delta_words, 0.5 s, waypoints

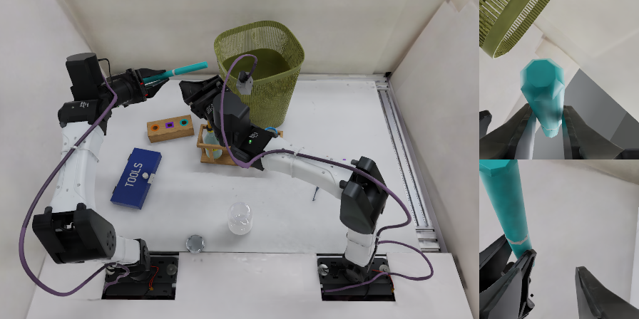R -132 579 544, -40 -3 91, 35 92 18, 34. L -205 571 572, 53 37 77, -27 -78 56, 15. Camera 940, -1 87 50, 100 1 0

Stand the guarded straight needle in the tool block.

R right 10 up 20 near 15 tipaway 1 cw 1 tipleft 2 close 1 L down 1 tipaway 0 close 15
